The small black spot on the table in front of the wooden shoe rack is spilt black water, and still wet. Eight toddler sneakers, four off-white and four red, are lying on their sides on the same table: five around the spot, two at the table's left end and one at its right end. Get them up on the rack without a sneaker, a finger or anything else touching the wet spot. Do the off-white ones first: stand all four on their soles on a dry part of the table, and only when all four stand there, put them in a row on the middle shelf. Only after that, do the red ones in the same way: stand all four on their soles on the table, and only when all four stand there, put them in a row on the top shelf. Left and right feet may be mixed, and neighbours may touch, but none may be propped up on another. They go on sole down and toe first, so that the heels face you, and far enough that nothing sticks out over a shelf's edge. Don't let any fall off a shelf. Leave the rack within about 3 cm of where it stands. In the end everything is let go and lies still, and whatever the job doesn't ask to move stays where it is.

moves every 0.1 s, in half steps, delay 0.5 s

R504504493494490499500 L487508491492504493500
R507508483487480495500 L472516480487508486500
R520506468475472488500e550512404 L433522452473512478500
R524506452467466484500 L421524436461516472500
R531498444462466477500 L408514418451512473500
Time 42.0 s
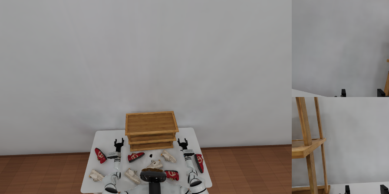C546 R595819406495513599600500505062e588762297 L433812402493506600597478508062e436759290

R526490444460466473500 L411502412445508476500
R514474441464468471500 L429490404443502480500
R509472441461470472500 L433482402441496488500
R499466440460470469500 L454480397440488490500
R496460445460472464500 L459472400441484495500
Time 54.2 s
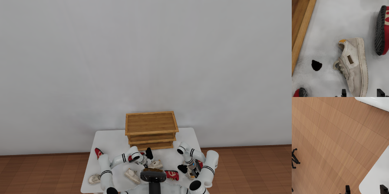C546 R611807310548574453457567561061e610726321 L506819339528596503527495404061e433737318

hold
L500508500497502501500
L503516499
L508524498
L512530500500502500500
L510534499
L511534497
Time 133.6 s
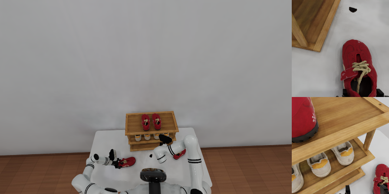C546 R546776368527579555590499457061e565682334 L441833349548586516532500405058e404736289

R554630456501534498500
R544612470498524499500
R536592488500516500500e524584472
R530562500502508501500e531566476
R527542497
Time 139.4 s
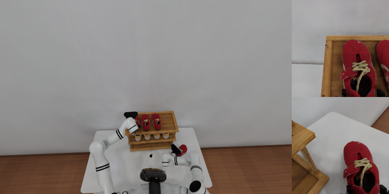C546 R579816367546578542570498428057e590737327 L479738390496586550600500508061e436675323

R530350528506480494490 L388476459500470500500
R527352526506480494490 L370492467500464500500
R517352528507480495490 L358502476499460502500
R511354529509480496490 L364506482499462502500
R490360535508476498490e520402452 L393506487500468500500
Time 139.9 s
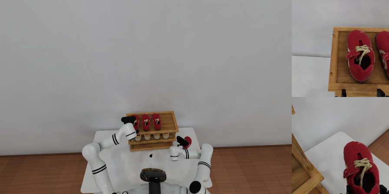C546 R586781371541577549582493442057e603713329 L472730375492587549599500516061e430670316

R476366539507474499490e510418457 L421506491500476500500
R443386551507470504490 L461502497500490500500
R420412554505468507490 L486500497
R391454557499464511490
R379484561496464511490
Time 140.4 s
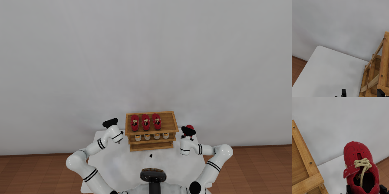C546 R588746378532574559592491462057e611689323 L440730370477587545589500545061e417668306

R384518553494468511490
R395532545495472509490
R430542528494480506490
R459538516497490505490
R487530507
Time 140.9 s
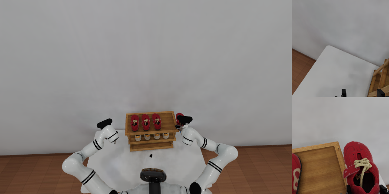C546 R566728392508575566600496493057e608681322 L435730370475586544587500550061e414669303

R496520503
R499508502
hold
hold
hold
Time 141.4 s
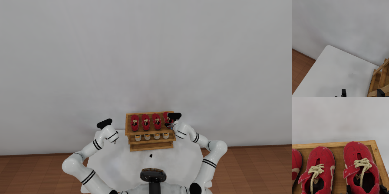C546 R551736398495577564600500508057e603687328 L435730369475586544587500549061e414669303

R500500500500500500514
hold
R499498493
R501498487
R501492469
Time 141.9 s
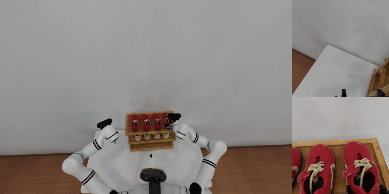C546 R551737398495577564600500508057e603688329 L435730369475586544587500549061e414669303

R505490453
R513478443
R521470441501504498500
R552466447501514498500
R578470449501518498500
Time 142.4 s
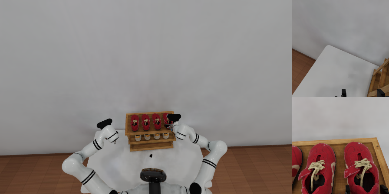C546 R550737395494577564600501508061e604686327 L435730369475586544587500549061e414669303

R614482458501530498500
R637496463498538499500
R643502469499540497500
R640504470499540497500
R608506473499530497500
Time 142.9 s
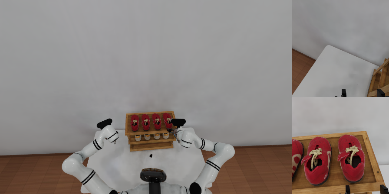C546 R559730381498577564600501501061e610681320 L435730369475586544587500549061e414669303

R582506479498524499500
R543506489498512499500
R516504495
hold
hold
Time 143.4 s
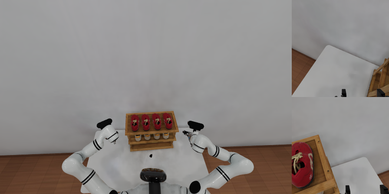C546 R590729374519576562596500471061e621677305 L435730369475586544587500549061e414669303

hold
hold
hold
hold
hold
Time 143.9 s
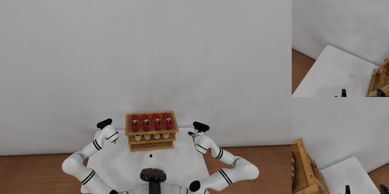C546 R596730372522576560594500466061e623676300 L435730369475586544587500549061e414669303

hold
hold
hold
hold
hold
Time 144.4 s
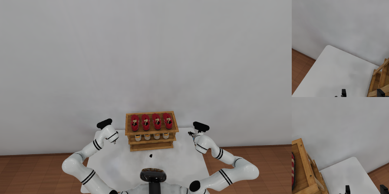C546 R596730372522576561594500466061e623676300 L435730369475586544587500549061e414669303

hold
hold
hold
hold
hold
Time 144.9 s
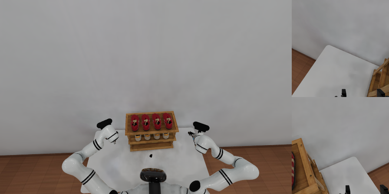C546 R596730372522576560594500466061e623676300 L435730369475586544587500549061e414669303

done
